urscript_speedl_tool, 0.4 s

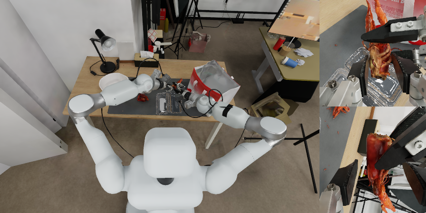R 121 908 786, -53 31 79, -22 -95 22, 59. L 108 901 769, 59 67 44, 66 -10 -74, 30. Camera 1151, 2 83 56, 100 -2 0

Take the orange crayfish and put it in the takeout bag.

speedl(in_tool([0.001, 0.000, 0.005, 0.01, 0.01, -0.01]), a=5) # right
rq_move(255) # right
speedl(in_tool([0.000, -0.001, -0.001, 0.00, 0.00, 0.00]), a=5) # left
rq_move(255) # left
